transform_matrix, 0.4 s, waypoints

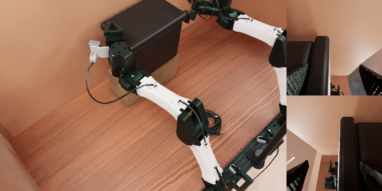R 606 -88 418, 72 69 10, 7 7 -99, 91. L 632 232 420, 87 -49 8, -7 4 100, 91. Camera -32 650 1090, 44 -38 -81, -65 -76 0
right matrix: 0.694 0.074 0.717 0.606 -0.720 0.069 0.690 -0.088 0.002 -0.995 0.101 0.418; gripper: 0.091
left matrix: 0.491 -0.065 0.869 0.632 0.871 0.041 -0.489 0.232 -0.004 0.997 0.077 0.420; gripper: 0.091

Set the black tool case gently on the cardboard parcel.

right matrix: 0.686 -0.001 0.727 0.612 -0.726 0.060 0.685 -0.090 -0.044 -0.998 0.040 0.387
left matrix: 0.478 -0.007 0.879 0.641 0.878 0.042 -0.477 0.238 -0.034 0.999 0.026 0.391
